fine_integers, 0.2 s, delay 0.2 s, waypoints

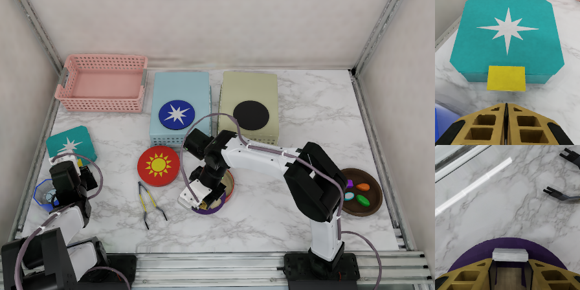R 171 37 75, -31 35 -88, 60 80 11, 25. L 274 409 64, 74 35 -57, 43 -90 0, 0. Camera -170 -2 969, 51 -2 -86, -1 -100 1
17074,3692,7473,-8192,-25749,-3425,2505,27395,40910,6377,-25569,-5797,-13308,0

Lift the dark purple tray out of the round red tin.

7981,5941,6728,-4770,-26351,-2720,0,27439,40924,6443,-25651,-5759,-13275,0
